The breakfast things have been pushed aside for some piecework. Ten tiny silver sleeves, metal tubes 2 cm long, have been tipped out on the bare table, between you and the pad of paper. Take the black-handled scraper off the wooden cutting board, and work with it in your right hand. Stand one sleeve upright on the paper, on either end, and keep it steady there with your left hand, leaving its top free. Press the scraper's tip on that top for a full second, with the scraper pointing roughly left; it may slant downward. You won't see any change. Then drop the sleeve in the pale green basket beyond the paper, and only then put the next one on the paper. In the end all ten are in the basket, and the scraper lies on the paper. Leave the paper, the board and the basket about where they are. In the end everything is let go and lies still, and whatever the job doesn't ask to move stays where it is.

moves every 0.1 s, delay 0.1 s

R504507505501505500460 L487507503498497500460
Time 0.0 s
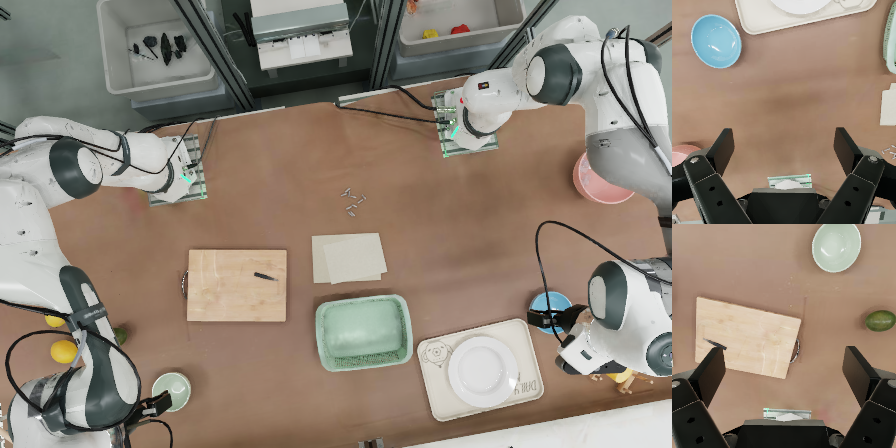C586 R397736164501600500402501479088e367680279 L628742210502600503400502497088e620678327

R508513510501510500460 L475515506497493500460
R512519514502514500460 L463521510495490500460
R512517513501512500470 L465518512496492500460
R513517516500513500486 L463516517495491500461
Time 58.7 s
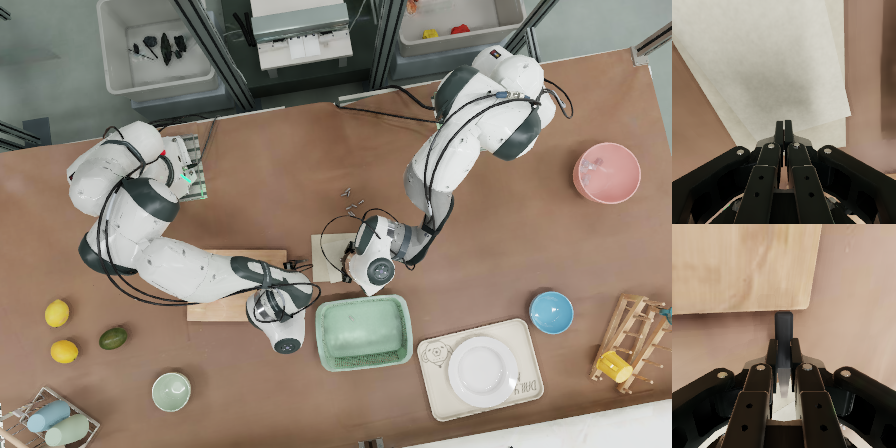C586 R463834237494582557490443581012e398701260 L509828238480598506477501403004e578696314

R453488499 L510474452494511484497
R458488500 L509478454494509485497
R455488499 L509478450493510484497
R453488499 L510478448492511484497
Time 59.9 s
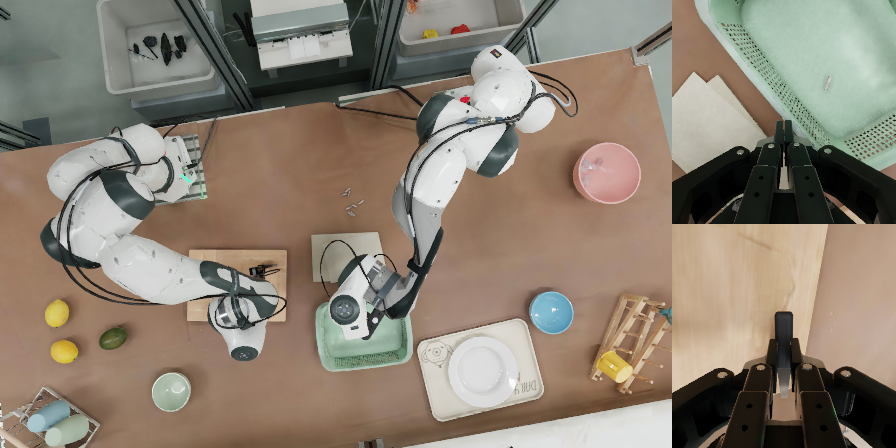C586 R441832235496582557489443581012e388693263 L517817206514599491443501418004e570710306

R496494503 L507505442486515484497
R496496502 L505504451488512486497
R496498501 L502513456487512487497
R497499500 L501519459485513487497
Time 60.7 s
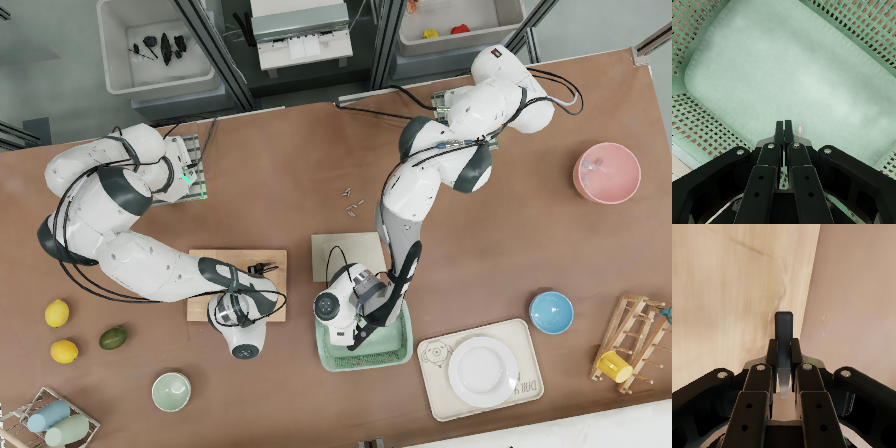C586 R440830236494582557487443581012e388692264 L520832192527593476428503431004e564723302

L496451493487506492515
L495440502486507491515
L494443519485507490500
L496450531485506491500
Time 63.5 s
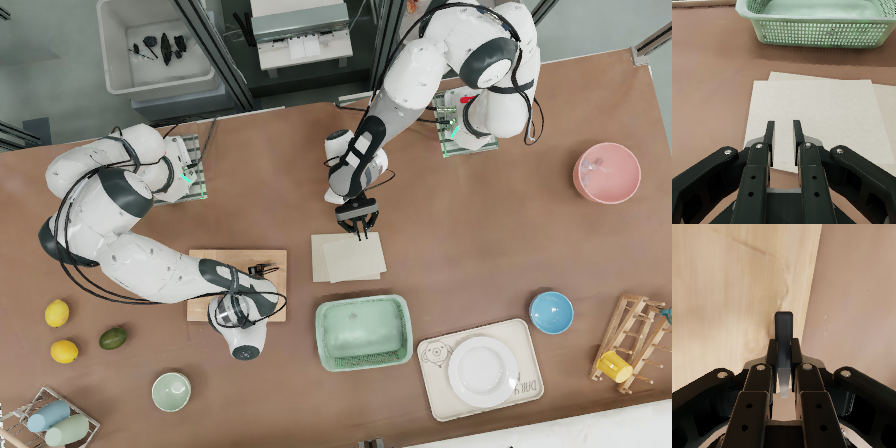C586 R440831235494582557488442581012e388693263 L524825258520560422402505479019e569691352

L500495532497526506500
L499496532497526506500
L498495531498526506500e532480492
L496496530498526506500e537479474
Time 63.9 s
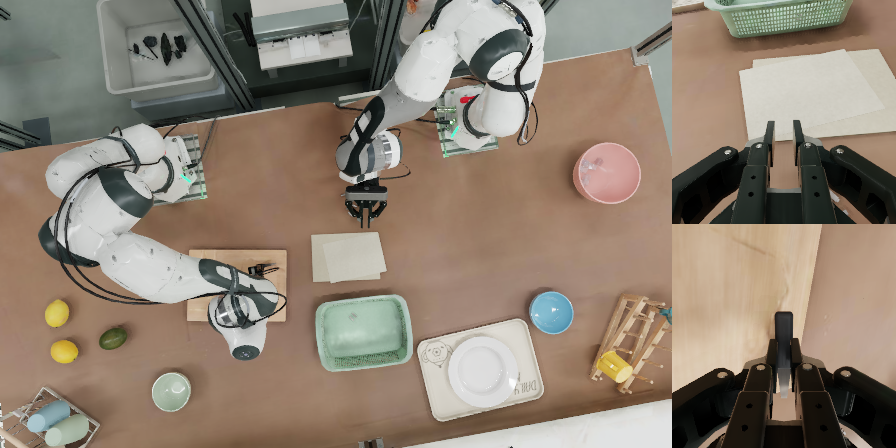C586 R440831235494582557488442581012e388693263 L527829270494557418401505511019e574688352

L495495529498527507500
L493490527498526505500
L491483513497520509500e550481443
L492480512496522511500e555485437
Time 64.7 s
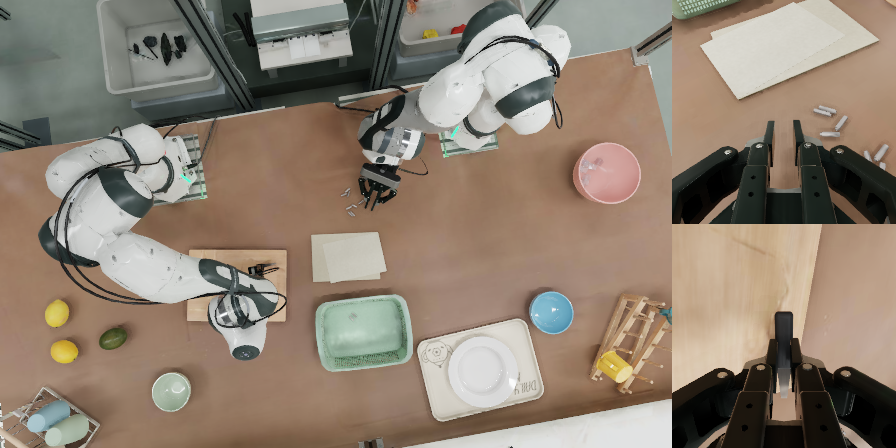C586 R440831235494582557488442581012e388693263 L531836284468560426410507544019e587684333

L485489524495529512500e541505443
L483492523495527512500e536509444
L483495520497523512500e530512448
L485499512498515510500
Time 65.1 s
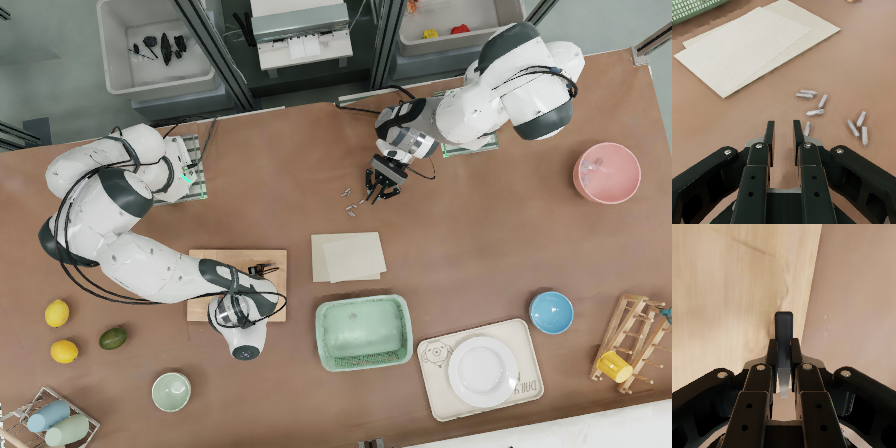C586 R440831235494582557488442581012e388693263 L531835291448555435423504564019e594685322

L486502504499507508500
L484503500498504507500e509521458
L483503499498503506500e508523460
L486504497498502506500
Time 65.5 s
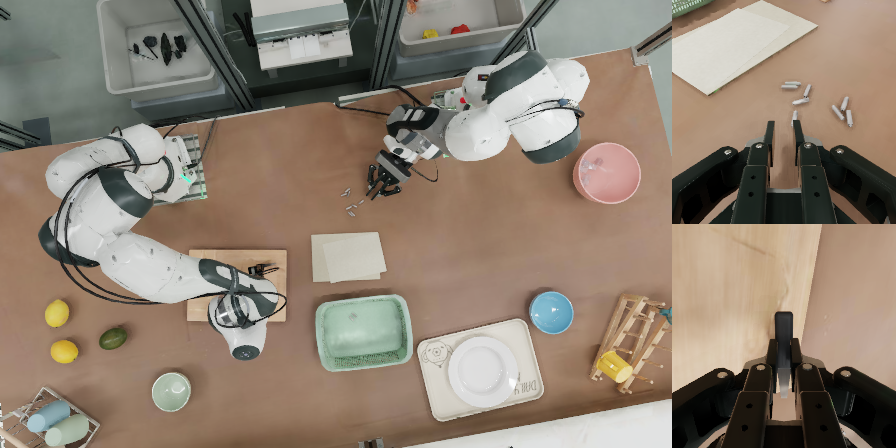C586 R440831235494582557488442581012e388693263 L530837294443553437427503569019e598688311

L488504495499501506500
L488501494499501506500
L488498493499501505500e506510484
L488495491499501505500e506507489
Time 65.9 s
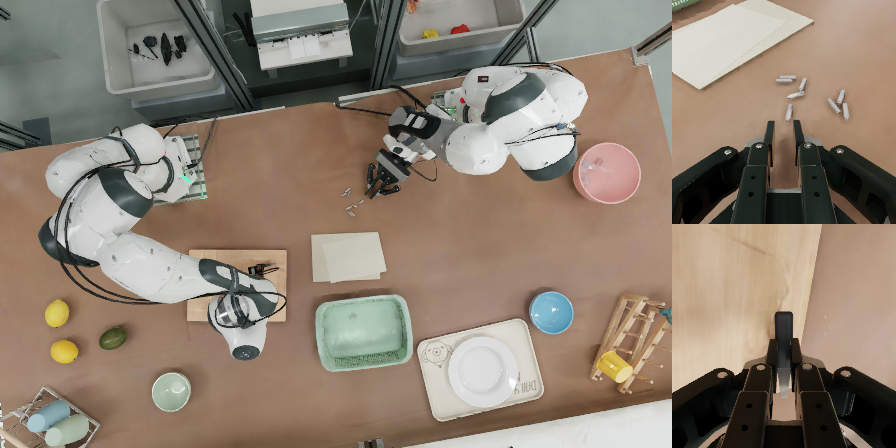C586 R440831235494582557488442581012e388693263 L530840295443553438427502569019e599692305

L488494490499501505500
L487493490499501505500
L489495493499500505500
L492497496500500503500
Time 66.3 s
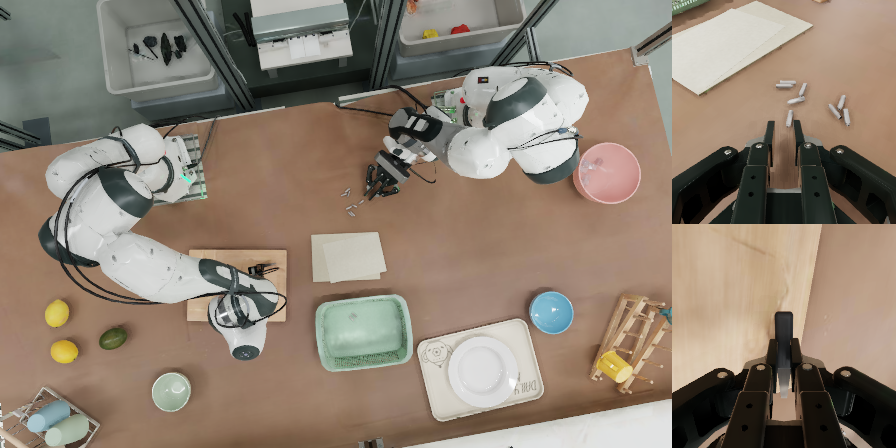C586 R440831235494582557488442581012e388693263 L529839292441551437428502569019e600693303

L495499500
L498500501
hold
hold
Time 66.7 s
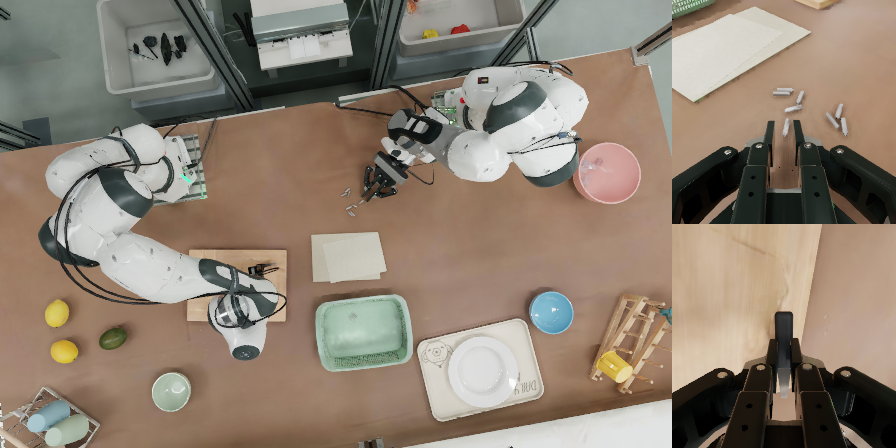C586 R440831235494582557488442581012e388693263 L527839292440550438428500569019e601694302

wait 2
L497501497
L493503494
L493503493
L493506492e503511486
L494508493e504513484
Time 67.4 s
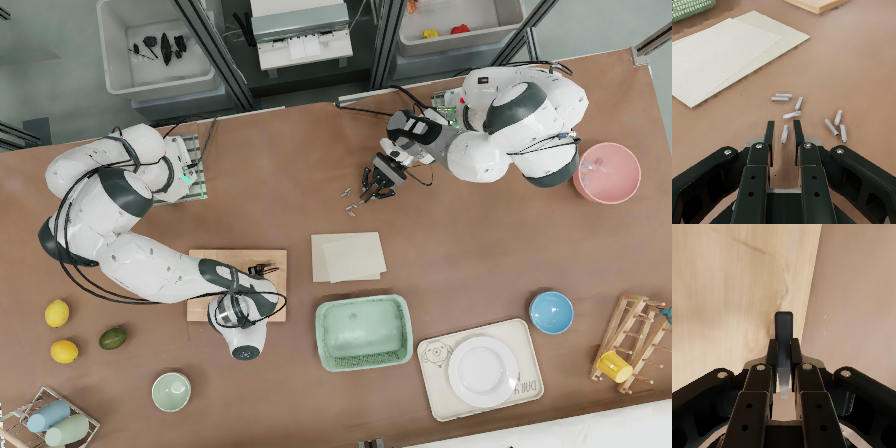C586 R440830235494582557488442581012e388693264 L525838291440549437428499569019e601695301

L495510493
L496510494
L496512496
L497512497
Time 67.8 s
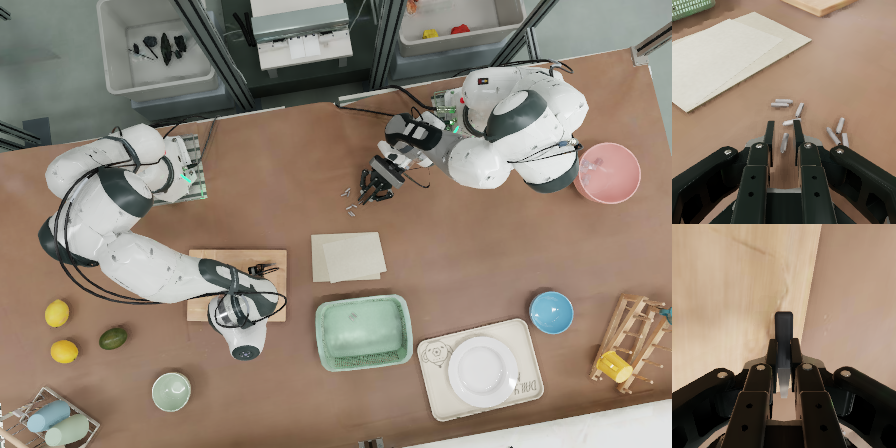C586 R440830235494582557488442581012e388693264 L524839289440549437427498568019e602697298

L499512499
L498511500499502498500
L498509501499503498500
L496506502498503499500
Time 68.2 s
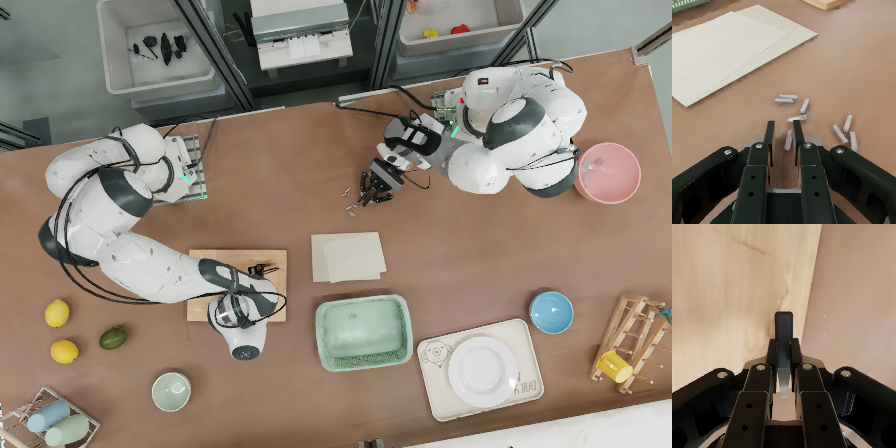C586 R440830235494582557488442581012e388693264 L525842288441551437426498567019e602699297

L494503503498503499500e492503500
L494501503498503499500
L496501502
L496501502
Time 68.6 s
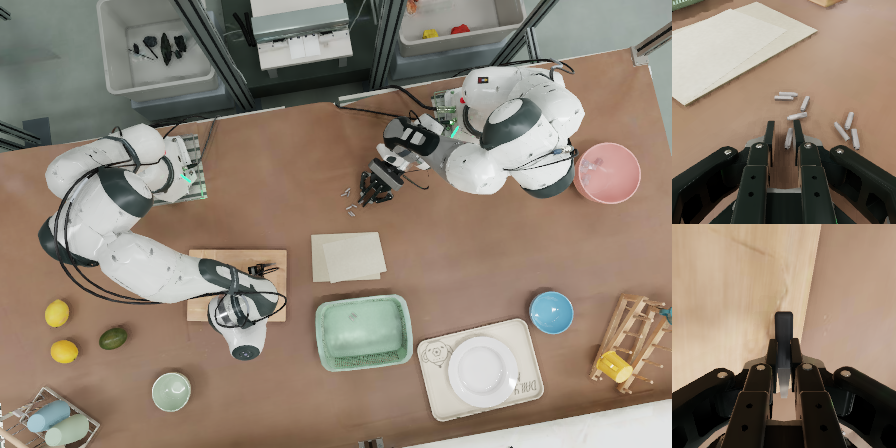C586 R440831235494582557488442581012e388693264 L524842288441551437426499568019e600699297

L496501502
L497501501
L498501501
hold
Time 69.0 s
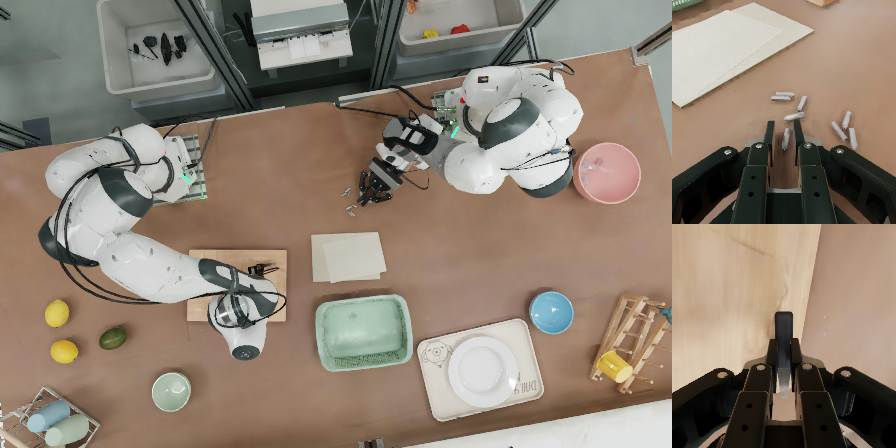C586 R440831235494582557488442581012e388693264 L524842289441551437427500569019e600699297

hold
hold
hold
hold
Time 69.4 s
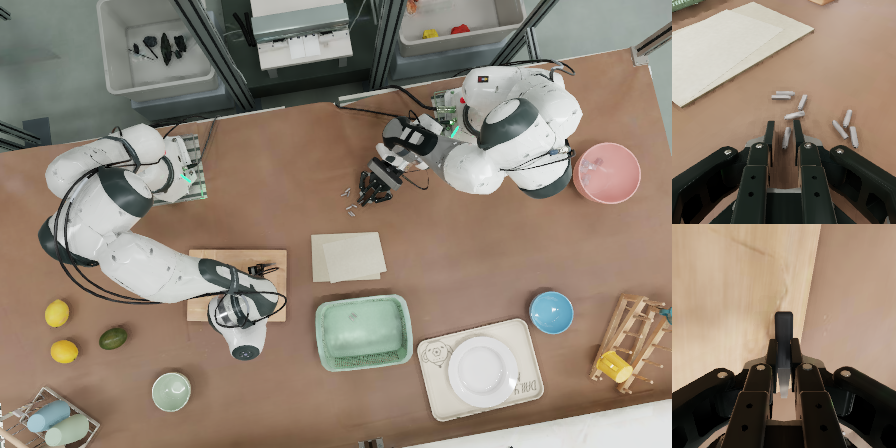C586 R440830235494582557488442581012e388693264 L524842288441551437427501569019e599699297

hold
L499501501
L499503501
L498503501500501501481
L498503501500501501481
L499503502501501501483
L501503501
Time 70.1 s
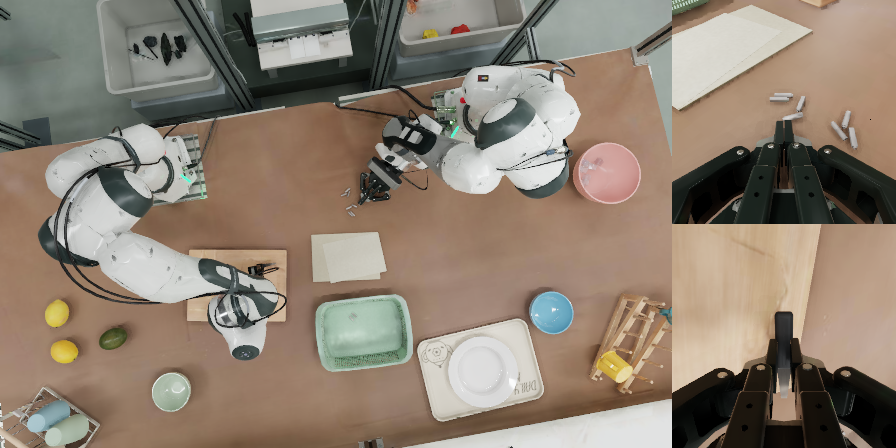C586 R440830235494582557488442581012e388693264 L523842288440549437428502569004e598700297

L501503501e502500499
L502503501503499500500e503500499
L502503501503499500497e503500499
L502503501503499500497
L502503501503499500497
L502503501
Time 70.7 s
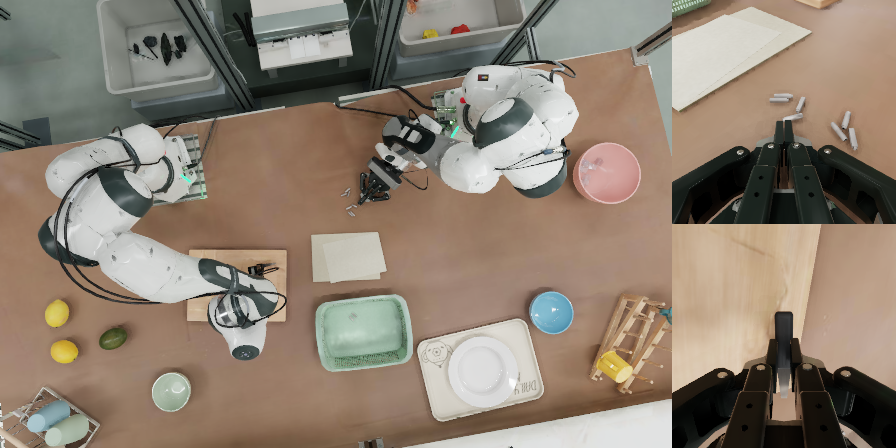C586 R440830235494582557488442581012e388693264 L523842288440549437428501569004e597700297

L502500501504499499497
L501497501504497498497
L501494501505496497497
L502491501505495496497e514486510
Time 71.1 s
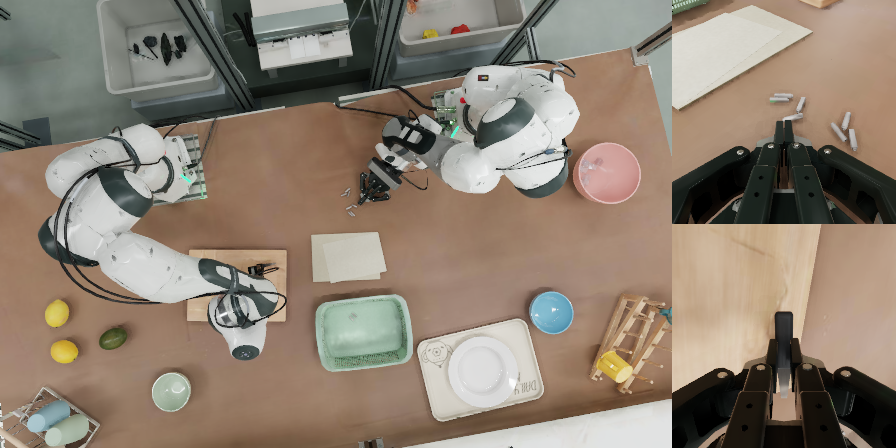C586 R440830235494582557488442581012e388693264 L522842289440550438428500569004e599699297

L504488499505494495497e515484512
L509489494502493495497
L512491491500493495497
L514493490499493495497
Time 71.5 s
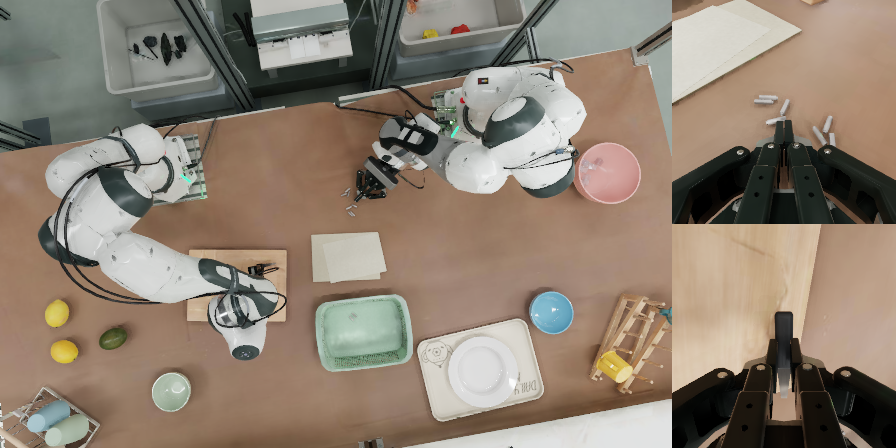C586 R440830235494582557488442581012e388693264 L520841291440553441428496569004e601698297

L514494492499494495497
L513494492499494495497
L513494492498494495497
L513494492498494496497
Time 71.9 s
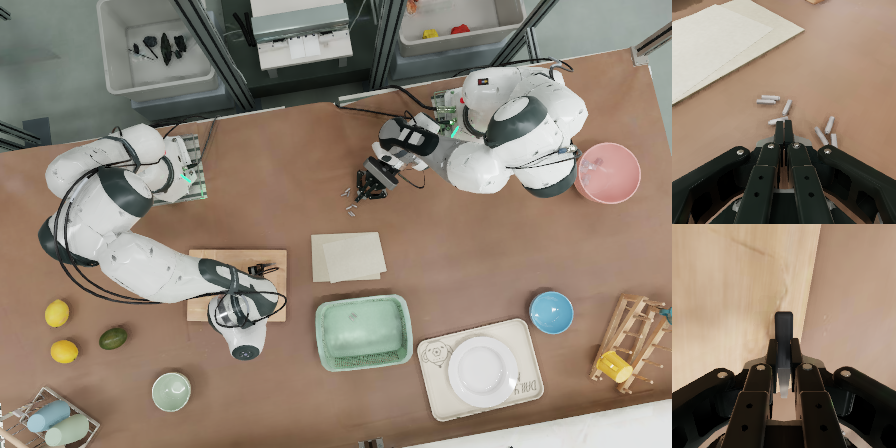C586 R440830235494582557488442581012e388693264 L520840290441554440427497568004e602697298

L512497493499495497497
L512499496500496498497
L510501498500497498497
L507502500
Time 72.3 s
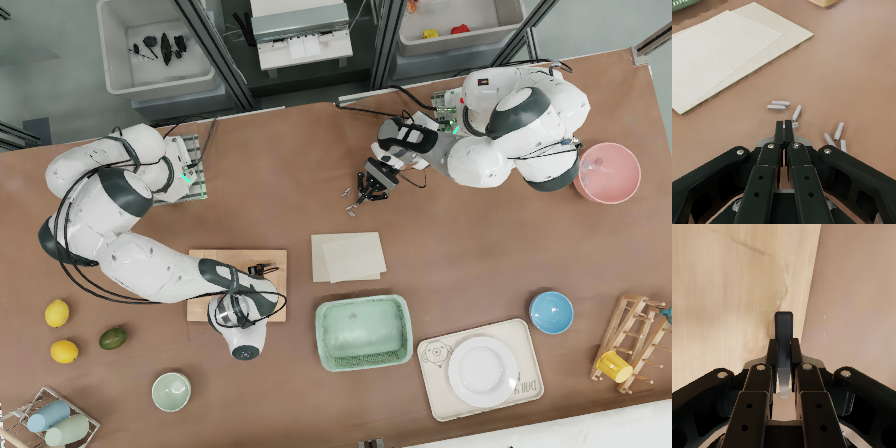C586 R440830235494582557488442581012e388693264 L523839288445555437425500566004e602695300

L503502501
hold
hold
hold
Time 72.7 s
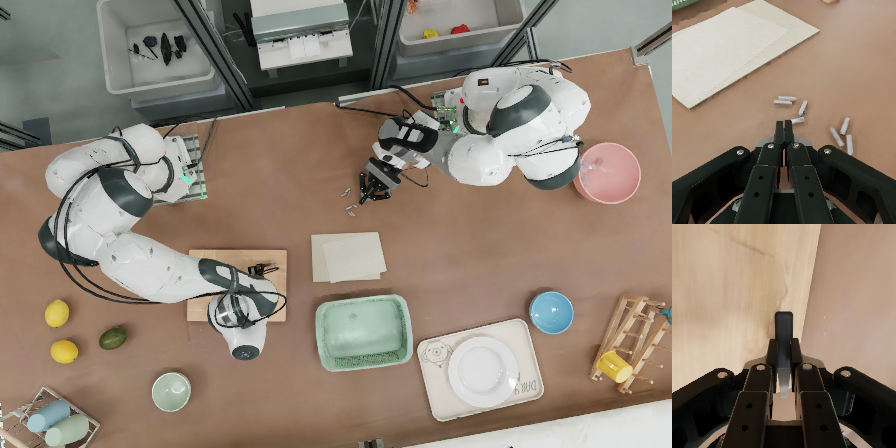C586 R440830235494582557488442581012e388693264 L524839288446555436424501565004e602695301

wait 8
L499501501
L499502501
L499502501
L498497500506494497497
L498492498511489493497
L494487495515486490497
L491482488515486489497e513479525
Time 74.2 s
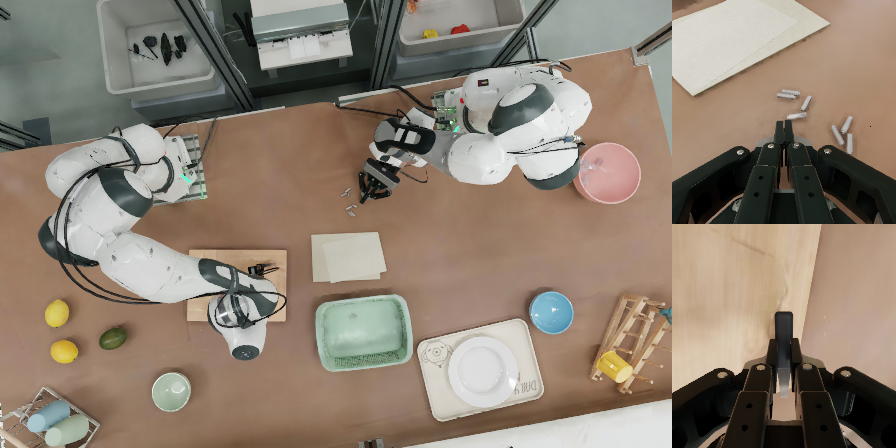C586 R440830235494582557488442581012e388693264 L524840290454562436418499558004e603694301

L492480482515486489497e511480525
L493480481516485490497
L493482482517485491497
L491482482517486493497
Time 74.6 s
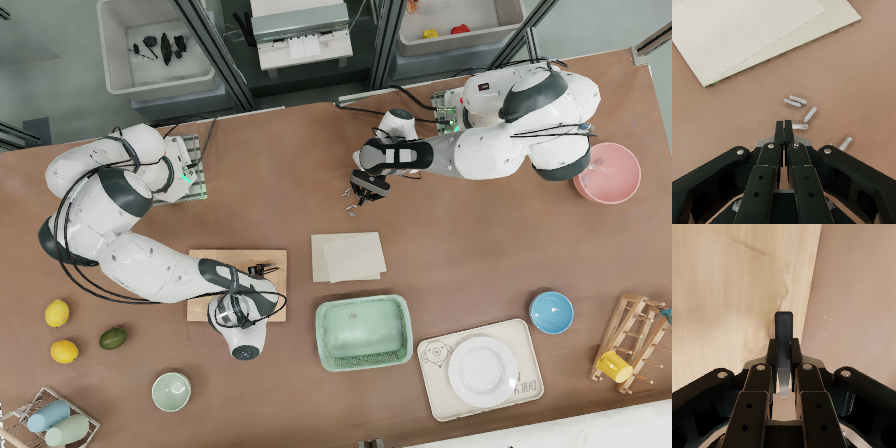C586 R440830235494582557488442581012e388693264 L523836287474578443409500540004e606690305

L490482482517486495497
L489482482517486496497
L489482481517485497497
L488483480517485498497
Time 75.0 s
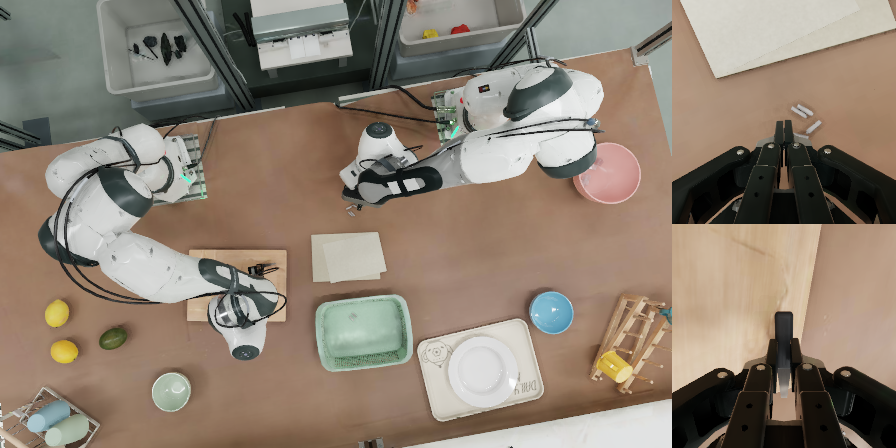C586 R440830235494582557488442581012e388693264 L522833283491589456402501522004e608689306

L486485480517484500497
L485488480517483501497
L485492480517482502497
L484495480517481503497
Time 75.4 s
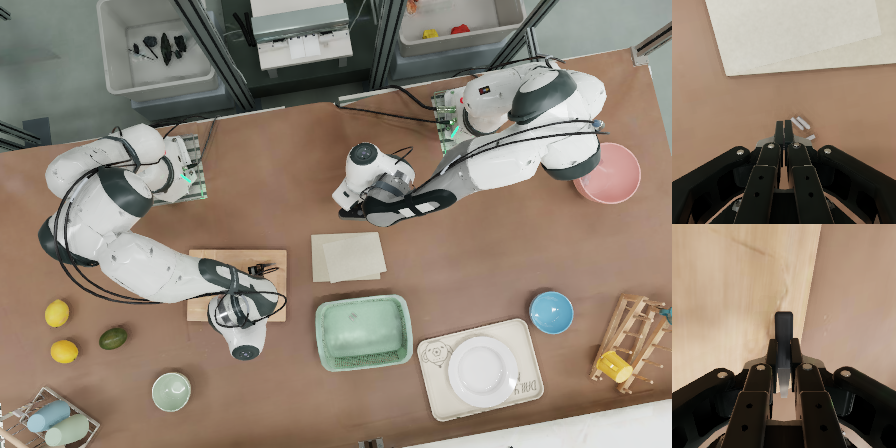C586 R440830235494582557488442581012e388693264 L520829278502596473400502498004e611691303

L483496480517480504497
L483497478517480504497
L483498476515479505497
L483500475514479506497e504522477
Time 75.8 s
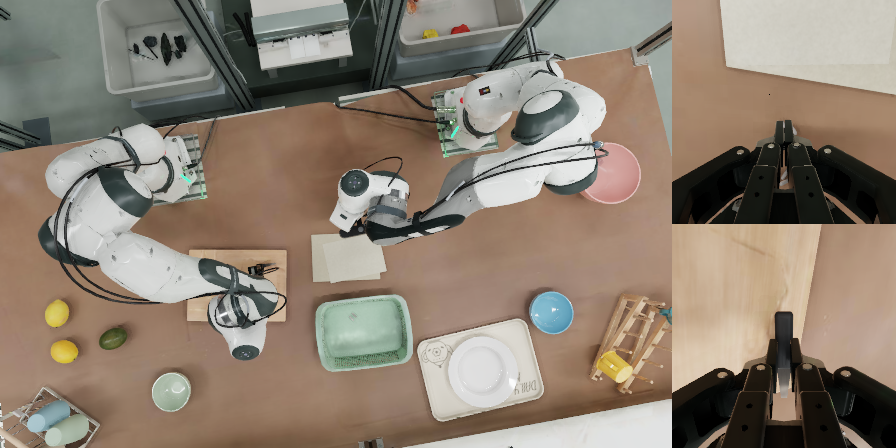C586 R440830235494582557488442581012e388693264 L518828274504599487402501478004e613696297

L483501474512477506497e501520480
L484502473511476506497
L483502472509475506497
L482502473508474506497
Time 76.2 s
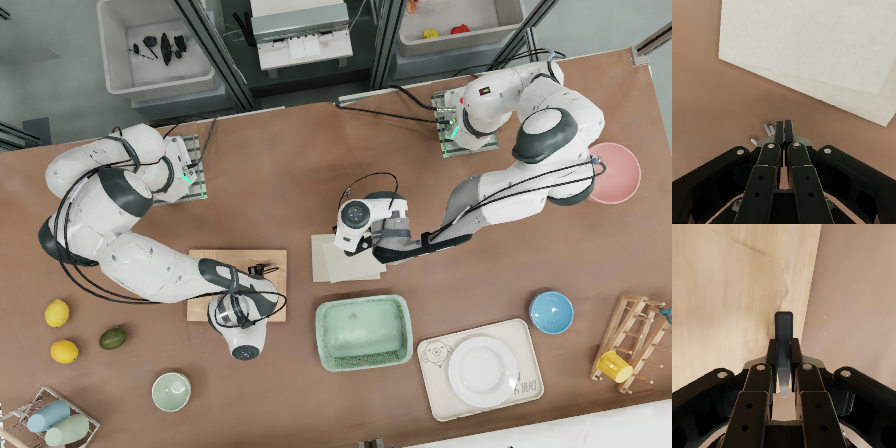C586 R440830235494582557488442581012e388693264 L514828268499600503412501453004e615702291

L481502473508474507497
L481502473507474507497
L480503472506474509497
L479503471506473510497
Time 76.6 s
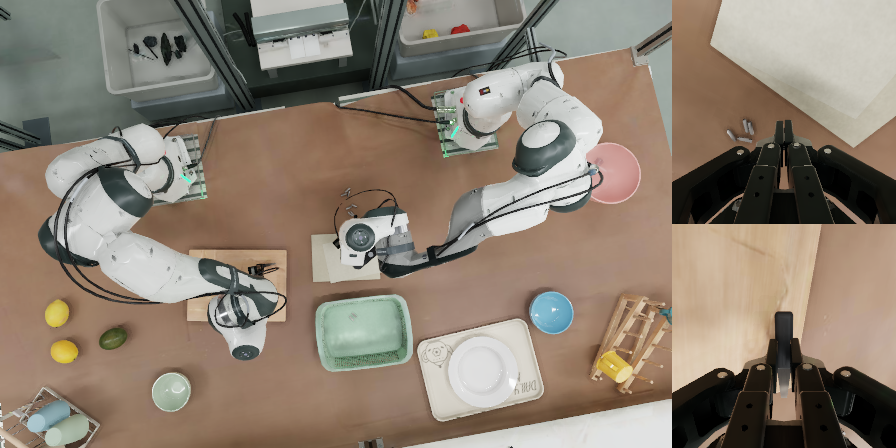C586 R440830235494582557488442581012e388693264 L512828263494599510425502433004e616705288

L480503472505473510497e499510493
L481502471505473510497e500508494
L482502471504474511497
L482501470503474511497
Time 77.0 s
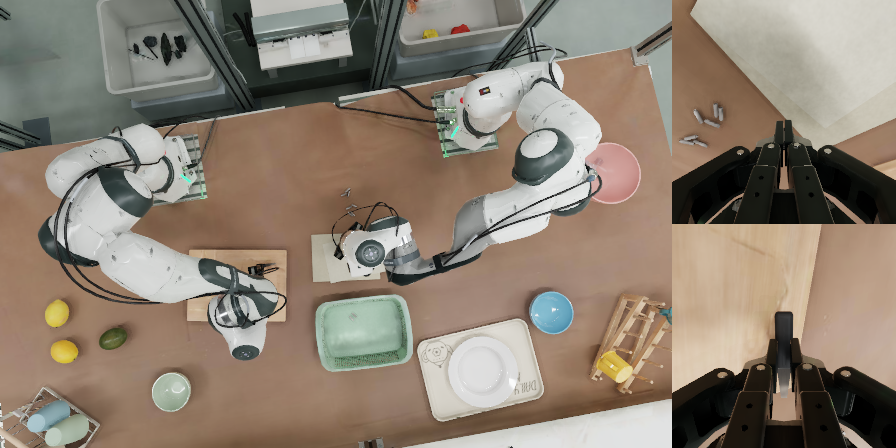C586 R440830235494582557488442581012e388693264 L508829258482597514446502416004e617708286

L482501471502473511497
L483501471502473511497
R515500503 L485502473501476511497
R530501505 L486502476500478510497
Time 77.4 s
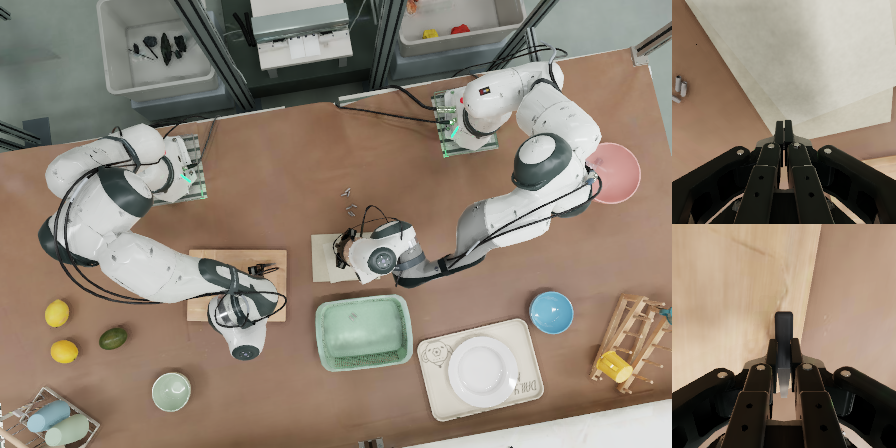C586 R440830235494582557488443581012e389693264 L503830250468594511474502404004e618710284

R541501506 L488502480499481509497e490497502
R551502506 L489503483499482508497
R557505505 L490504483498483507497
R557507504 L492503483497484506497
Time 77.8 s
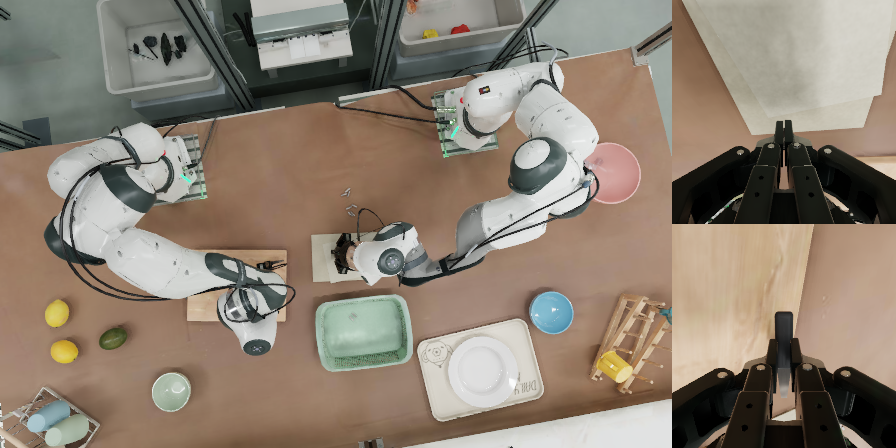C586 R450829238493583555486445582012e391694264 L499832246458591506493503400004e617712283

R558511504503502500490 L496506485497489504497
R558513504504503500490 L499509488496494502497e479493507
R548512503504503500490 L501507490496497501497e481492507
R545512503504503500490 L503506491495499500497
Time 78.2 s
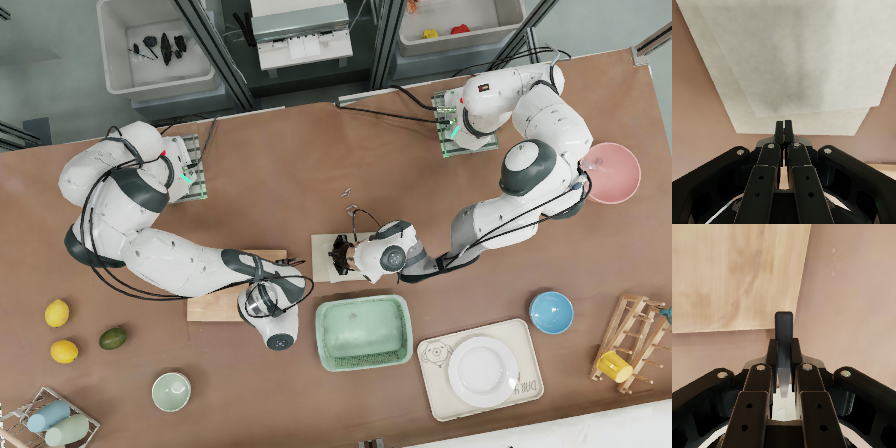C586 R464831240493584554486446583012e397698263 L497836245455589503502505400004e613713283

R540512503504503500490 L505502492494500500497
R537511503504503500490 L507499491494501500497
R529508503504503500490 L509499492494501500497
R521506502505503500490 L510500493494501500497
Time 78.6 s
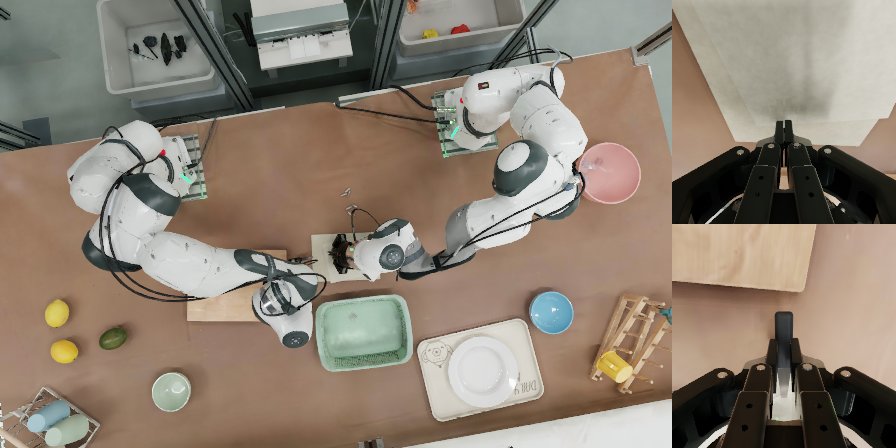C586 R472834240493584554486446583012e401702261 L498839246455589503503505400004e611713283

R515504501505503500490 L510501494494501500497
R512502501505503500490 L509501494494501500497e490488509
R510501501504503500490 L508500494494502500497e489488509
R509501502504502501490 L508499493494502500497
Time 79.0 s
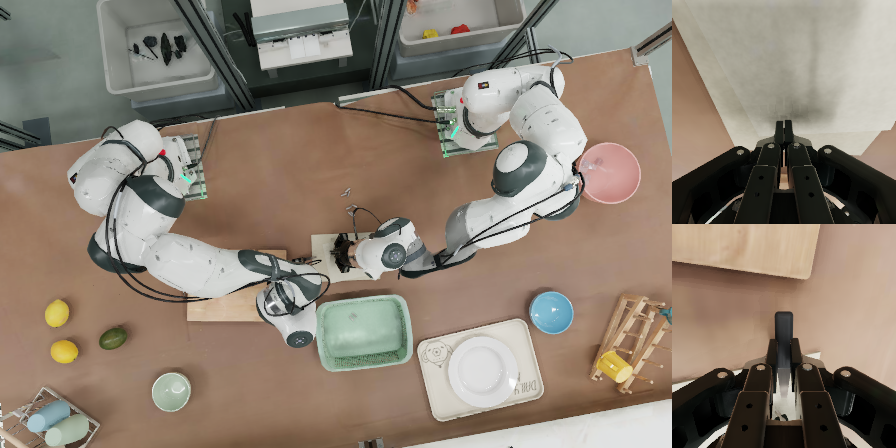C586 R474834240494584554486445583012e402704260 L499842247455589503503506400004e611714283

R508502501504502501490 L508497493494502500497
R506502500503501501490 L509496492494501499497
R504502500 L509497492494501499497
R502501500 L510498492494501499497
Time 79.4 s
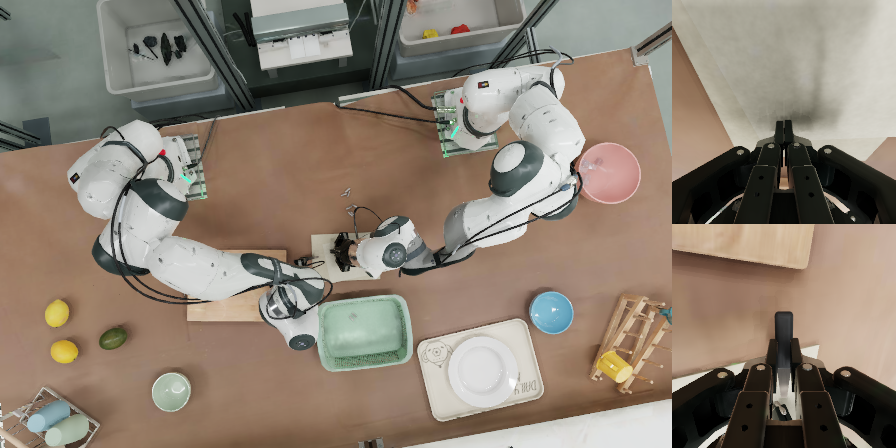C586 R476835240494582557488442581012e403706259 L499842248455589504503506400004e610714283

L511499493494501499497
R499498501 L511500494494501499497
R499498501 L512501494494501499497
R499498501 L512502495495501498497
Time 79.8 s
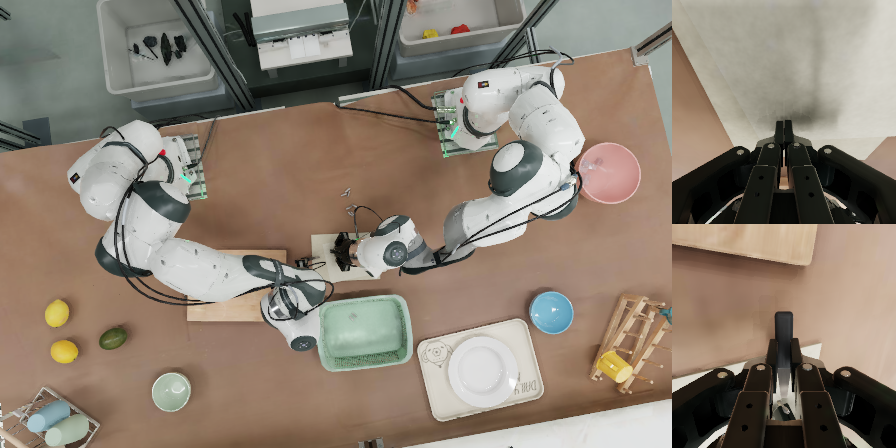C586 R476835240494581558488442581012e404707258 L499843248454589503503505400004e610714283

R498498501 L512502495495502498497
R498498501 L512502495495502498497
R498498500 L512502495495502498497
R498498500 L512502495495502498497
R498498500 L512502495495502498497
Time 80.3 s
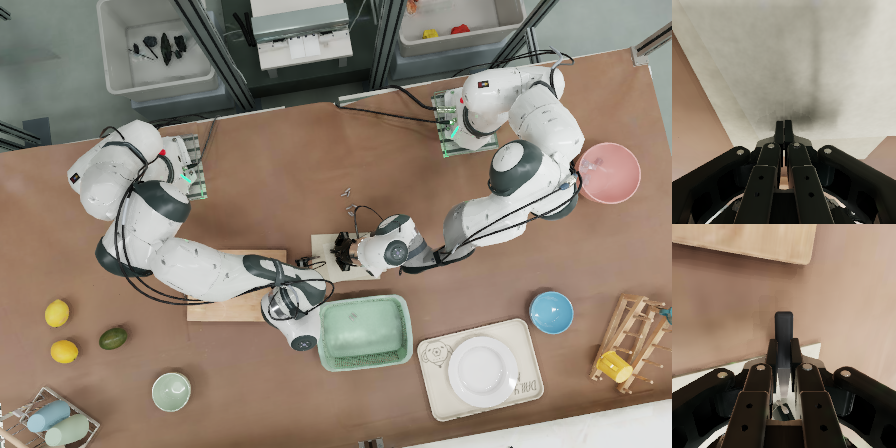C586 R476835240494581558488442581012e404707258 L499843248453588502504504400004e609713283

R498498500 L512502495495502498497
R498498500 L512502495495502497497
R497499501 L512502495496502497497
R497500501 L512502495496502497497
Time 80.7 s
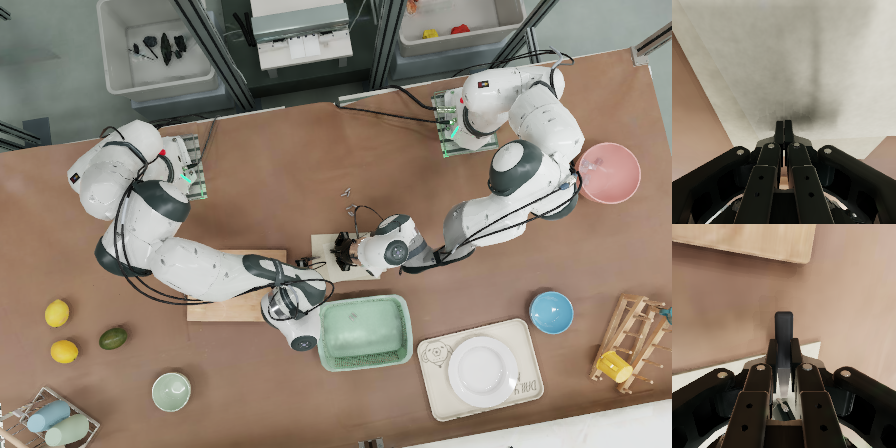C586 R477834240494582557488442581012e404707258 L499843248453588502504504400004e609713283

R497501501 L512502495496502498497
R497501501 L512502495496502498497
R498501501 L512502495496502498497
L512502495496502498497
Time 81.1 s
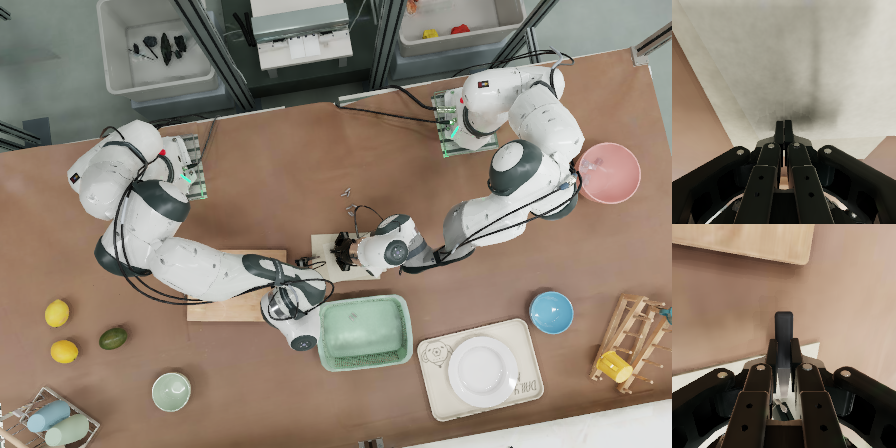C586 R476834241494581558488442581012e404706259 L499843248453588502504504400004e609713283

L512502495496502498497
L512502495496502498497
L512502495496502498497
L512502495496502498497
L512502495496502498497
R509500503 L513504495496502498497
R517499507 L514505496496502498497
R517499507 L514505496496502498497
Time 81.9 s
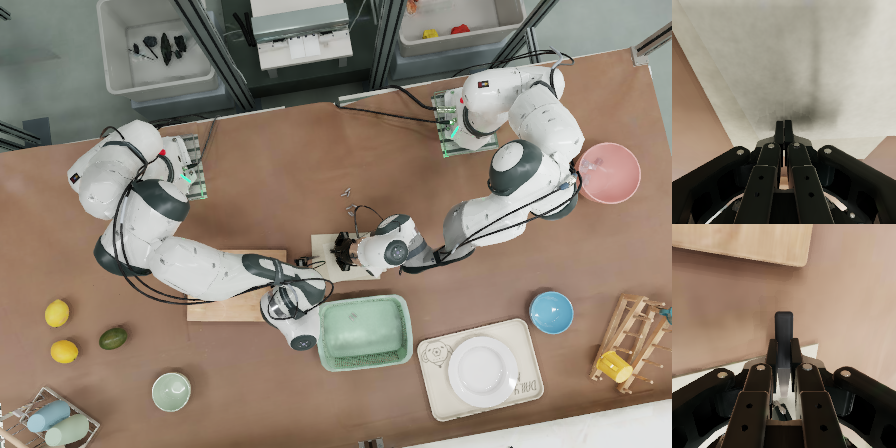C586 R476834241493581558488442581012e404706259 L499843248453588502504504400004e609713283

R521498507 L514505496496502498497
R523498505 L514505496496502497497
R524498503 L514505496496502497497
R522499501 L514505496496502497497
